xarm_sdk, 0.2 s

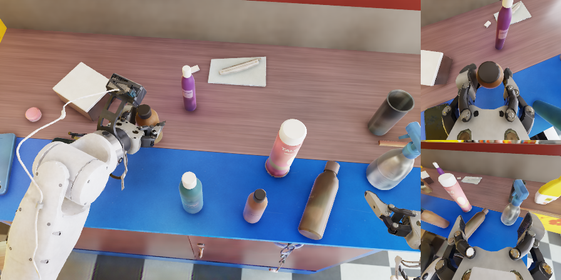R 460 -346 178, 93 27 -26, 27 -96 -1, 120. L 597 144 100, 76 -30 -57, -37 -93 0, 53. Camera 222 -26 781, 44 4 -90, 8 -100 0
right.set_servo_cartesian([460.4, -346.4, 178.3, -177.6, -74.9, 13.6])
right.set_gripper_position(850)
left.set_servo_cartesian([596.6, 143.7, 99.7, -179.8, -55.0, -22.0])
left.set_gripper_position(376)

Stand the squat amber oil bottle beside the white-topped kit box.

left.set_servo_cartesian([639.9, 165.3, 100.1, -179.8, -55.0, -8.5])
left.set_gripper_position(89)
